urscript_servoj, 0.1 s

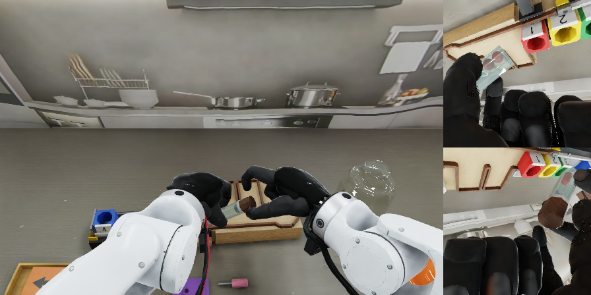R joints -59 -32 27 -112 -14 13 -11, 444 -68 206, -2 82 -58, -100 -5 -4, 39, tips -26 -126 178, -26 -183 178, -13 -137 112, 2 -131 102, 13 -132 90. L joints 76 -71 -46 -112 78 33 -45, 444 -14 170, 6 -57 -82, 99 10 1, 22, tips 2 133 182, 0 170 180, 2 139 117, 13 138 107, 27 128 86. Camera 73 -8 682, 73 0 -68, 1 -100 1
servoj([-1.0349, -0.5528, 0.4796, -1.9480, -0.2388, 0.2299, -0.1871]) # right
rq_move(148) # right
set_thumb([-0.026, -0.126, 0.178]) # right
set_index([-0.026, -0.183, 0.178]) # right
set_middle([-0.013, -0.137, 0.112]) # right
set_ring([0.002, -0.131, 0.102]) # right
set_little([0.013, -0.132, 0.090]) # right
servoj([1.3210, -1.2309, -0.8072, -1.9586, 1.3564, 0.5730, -0.7842]) # left
rq_move(196) # left
set_thumb([0.002, 0.133, 0.182]) # left
set_index([0.000, 0.170, 0.180]) # left
set_middle([0.002, 0.139, 0.117]) # left
set_ring([0.013, 0.138, 0.107]) # left
set_little([0.027, 0.128, 0.086]) # left

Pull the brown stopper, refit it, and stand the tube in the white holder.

servoj([-1.0364, -0.5759, 0.4704, -1.9366, -0.2516, 0.2404, -0.1904]) # right
rq_move(151) # right
rq_move(255) # left
set_index([0.000, 0.171, 0.180]) # left
